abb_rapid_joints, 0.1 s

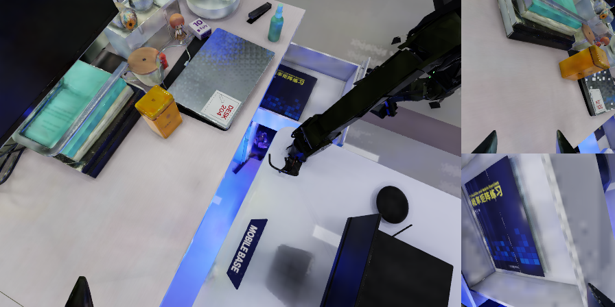R joints -130 122 72 -58 -38 -28, -114 -594 203, 60 -18 -78, -74 25 -62, 87. L joints 2 49 32 -16 39 -25, 258 185 393, 60 -67 -44, -24 -68 70, 41. Camera 70 -10 823, 16 -31 -94, -89 -46 0
T_ROB_R: MoveAbsJ [-130.3,122.1,71.9,-57.7,-37.7,-27.8], vmax, fine, tool0;
T_ROB_R: g_MoveTo 86.5;
T_ROB_L: MoveAbsJ [1.5,49.2,32.1,-16.4,39.3,-24.9], vmax, fine, tool0;
T_ROB_L: g_MoveTo 40.8;

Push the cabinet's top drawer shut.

T_ROB_R: MoveAbsJ [-133.1,127.7,77.1,-59.4,-36.3,-31.2], vmax, fine, tool0;
T_ROB_R: g_MoveTo 87.4;
T_ROB_L: g_MoveTo 40.0;
